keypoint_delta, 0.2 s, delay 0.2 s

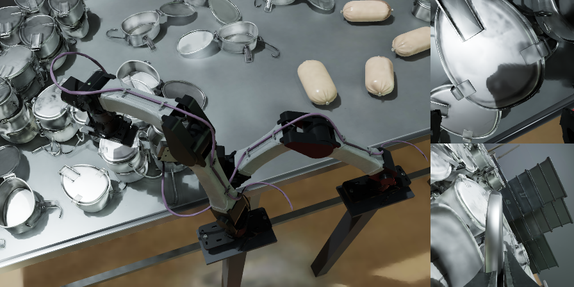R -127 974 686, -63 -2 77, 37 -89 27, 3. L -278 939 638, -2 99 16, 95 7 -30, 89. Camera 1149, 0 83 55, 100 0 0

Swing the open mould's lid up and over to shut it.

R494497494486545478480521488 L498502499503501498495499500
